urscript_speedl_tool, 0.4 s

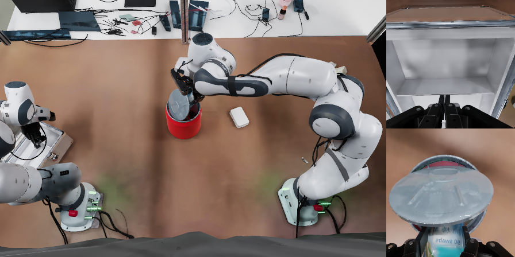R 8 988 588, -9 99 -5, -46 0 89, 53. L -740 1131 397, -17 90 -41, 91 -2 -42, 3. Camera 1245, 1 92 40, 100 -1 0

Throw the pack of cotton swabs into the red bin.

speedl(in_tool([-0.004, 0.001, -0.014, 0.00, -0.02, -0.02]), a=5) # right
rq_move(56) # right
speedl(in_tool([-0.007, 0.001, -0.015, 0.01, 0.01, 0.00]), a=5) # left
rq_move(209) # left
